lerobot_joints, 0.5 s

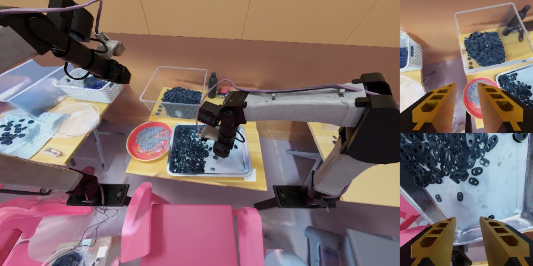R joints 62 110 84 -64 1 -8, 169 -88 74, 1 -1 -100, 94 -34 1, 40. L joints -16 84 90 -60 0 0, 356 295 273, 57 -17 -81, -29 -96 0, 35. Camera -81 4 558, 56 0 -83, 1 -100 0
{"right_j1.pos": 61.9, "right_j2.pos": 109.9, "right_j3.pos": 83.7, "right_j4.pos": -64.1, "right_j5.pos": 0.6, "right_j6.pos": -8.1, "right_grip.pos": 42, "left_j1.pos": -15.8, "left_j2.pos": 84.3, "left_j3.pos": 90.3, "left_j4.pos": -59.9, "left_j5.pos": 0.4, "left_j6.pos": 0.4, "left_grip.pos": 37}

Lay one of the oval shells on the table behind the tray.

{"right_j1.pos": 63.5, "right_j2.pos": 112.9, "right_j3.pos": 83.9, "right_j4.pos": -61.5, "right_j5.pos": 0.1, "right_j6.pos": -7.8, "right_grip.pos": 42, "left_j1.pos": -15.4, "left_j2.pos": 84.3, "left_j3.pos": 90.0, "left_j4.pos": -59.6, "left_j5.pos": 0.6, "left_j6.pos": 0.6, "left_grip.pos": 37}
